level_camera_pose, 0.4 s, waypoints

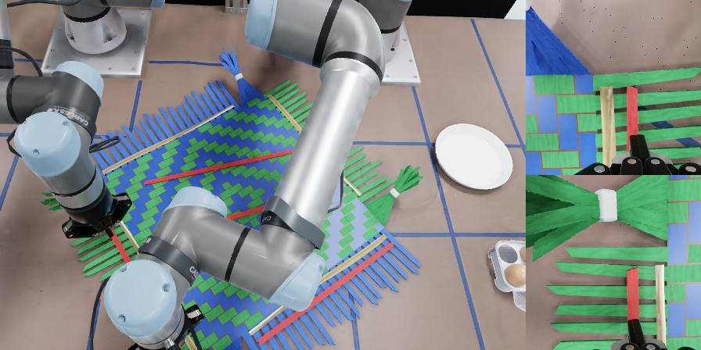R -260 764 302, 0 100 -2, 82 1 57, 0. L -113 768 98, -1 100 -3, -82 -3 -58, 1. Camera 802, 5 87 50, 100 -6 0
R435691325500600498582501557000 L472692274499600497418497442001

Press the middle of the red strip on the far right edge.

R446695311500600500582500557000 L462695289500600500418500442000
